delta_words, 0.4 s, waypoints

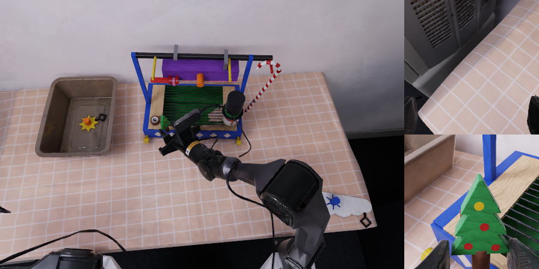R -94 744 375, -61 42 67, 76 8 64, 38. L -555 584 75, -52 74 43, 65 2 76, 80. Camera 856, 2 90 43, 100 -2 0

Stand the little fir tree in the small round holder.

R left 36 up 20 away 33 tipaway 13 cw 1 tipleft 6 close 5 L right 0 open 1
